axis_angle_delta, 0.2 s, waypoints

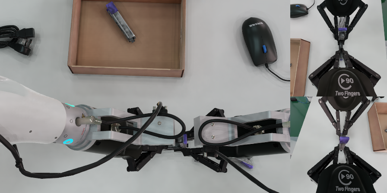R 404 -64 37, 0 67 -74, 100 0 0, 16. L 404 -27 41, 0 -53 -84, -100 0 0, 8. Camera 299 -2 847, 25 1 -97, 0 -100 -1

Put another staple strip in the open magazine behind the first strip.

right position: 0.0 0.0 0.0; rotation: 0.97 -0.04 0.24 0.1; gripper: 0.0
left position: 0.0 0.0 -0.3; rotation: 0.91 0.42 -0.02 0.1; gripper: 0.3
